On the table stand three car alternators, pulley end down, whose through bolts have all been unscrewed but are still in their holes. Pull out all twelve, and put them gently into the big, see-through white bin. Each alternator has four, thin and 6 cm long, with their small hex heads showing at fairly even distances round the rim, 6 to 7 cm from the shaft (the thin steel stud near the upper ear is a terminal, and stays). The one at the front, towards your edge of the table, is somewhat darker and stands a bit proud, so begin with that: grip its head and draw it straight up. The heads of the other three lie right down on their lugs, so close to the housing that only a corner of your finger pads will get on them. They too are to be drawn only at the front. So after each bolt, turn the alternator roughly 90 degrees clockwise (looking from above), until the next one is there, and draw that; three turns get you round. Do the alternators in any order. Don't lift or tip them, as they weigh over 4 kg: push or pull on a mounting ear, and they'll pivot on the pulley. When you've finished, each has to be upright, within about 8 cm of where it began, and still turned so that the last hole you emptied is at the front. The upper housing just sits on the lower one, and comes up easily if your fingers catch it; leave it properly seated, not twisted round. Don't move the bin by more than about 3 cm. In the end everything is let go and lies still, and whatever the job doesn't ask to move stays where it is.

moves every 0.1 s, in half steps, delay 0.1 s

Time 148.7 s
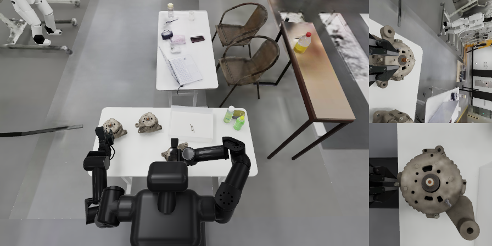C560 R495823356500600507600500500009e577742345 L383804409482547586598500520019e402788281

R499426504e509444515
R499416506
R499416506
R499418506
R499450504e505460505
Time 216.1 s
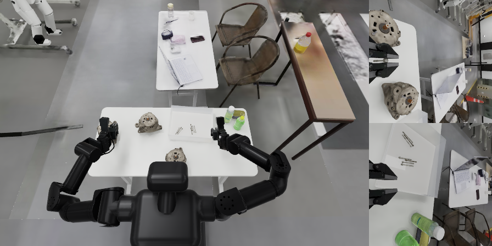C560 R559802413488571570599500516018e614725314 L406788413507556583600502491009e373760292

L647488530496514501492
L647488530494512501492
L645490530494512499492
L649490530494514499492
L647494528494514501492
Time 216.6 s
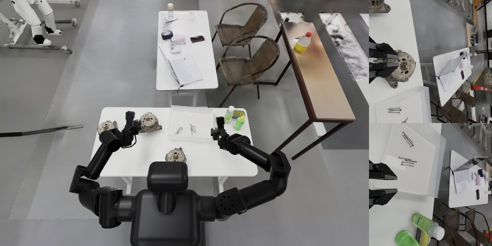C560 R559802413488571570599500516018e614725314 L438787419514560579598502481009e387768311

L646492526494514501492
L644494526494512501492
L644494526494512501492
L644502524492512501492
L642506525492514501492
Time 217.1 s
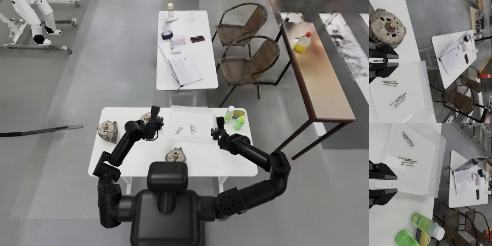C560 R559802413488571570599500516018e614725314 L477788426522566572595501470009e413769330

L627540519490514502492
L612572517490514504492
L575612510490514504492
L545630503490514504492
L518640501491510506492e517498503
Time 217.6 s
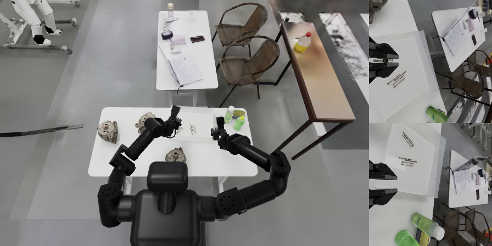C560 R559802413488571570599500516018e614725314 L501807431530571564591500458009e430766338

L518634499490510504492e525496506
L509610507495506505492
L508588511
L508560509
L503542504
